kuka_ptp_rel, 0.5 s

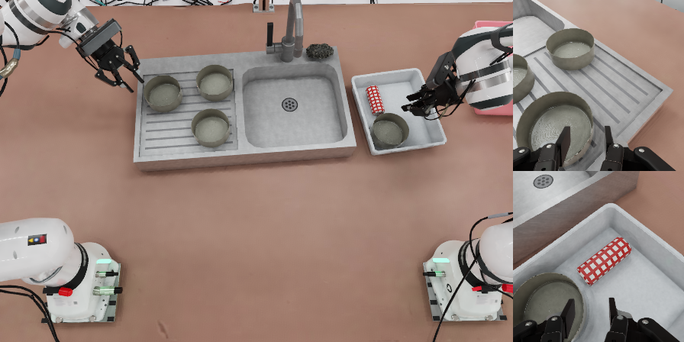R joints 1 9 3 -144 75 152 -122, 491 -438 100, 27 48 -84, 85 -53 -2, 41. L joints 8 28 -9 -103 -28 99 141, 517 399 172, -45 -55 -71, -78 63 0, 41. Camera -99 33 1037, 36 1 -93, 0 -100 -1

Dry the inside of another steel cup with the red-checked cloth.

R: PTP_REL {A1 7.50, A2 4.34, A3 -2.97, A4 7.03, A5 -35.34, A6 1.96, A7 54.06}
R: GRIP(41.3)
